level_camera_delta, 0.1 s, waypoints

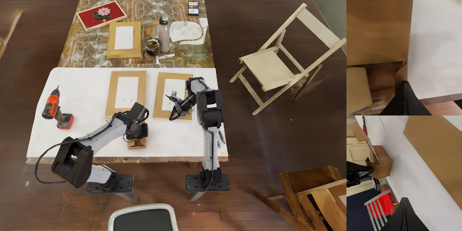R 6 934 480, -70 58 -42, 49 82 31, 0. L -139 931 380, 19 97 15, 98 -20 6, 0. Camera 1002, 1 88 47, 100 -2 0

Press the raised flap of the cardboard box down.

R500500501501500500500 L488518492502501500500
